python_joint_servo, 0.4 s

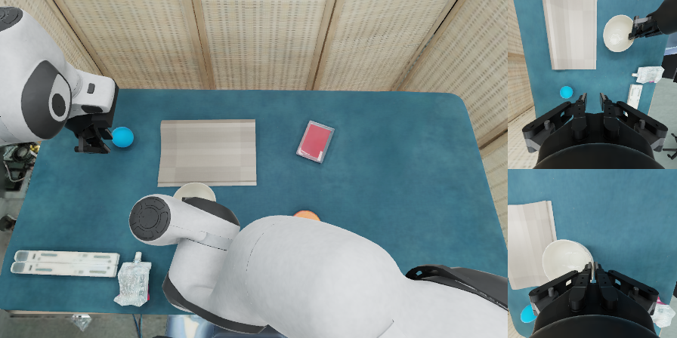R joints 20 23 27 -127 -39 151 119, 385 172 85, 19 1 -98, -98 -9 -19, 6. L joints 4 1 8 -124 1 124 50, 520 367 255, -2 1 -100, -99 -12 2, 28. Camera 227 -3 874, 38 4 -92, 10 -100 0
right.servo_j([0.354, 0.409, 0.474, -2.222, -0.679, 2.640, 2.073])
right.gripper.move(0.006)
left.servo_j([0.077, 0.010, 0.134, -2.169, 0.013, 2.167, 0.876])
left.gripper.move(0.028)

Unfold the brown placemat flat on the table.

right.servo_j([0.259, 0.299, 0.509, -2.326, -0.601, 2.669, 1.966])
right.gripper.move(0.000)
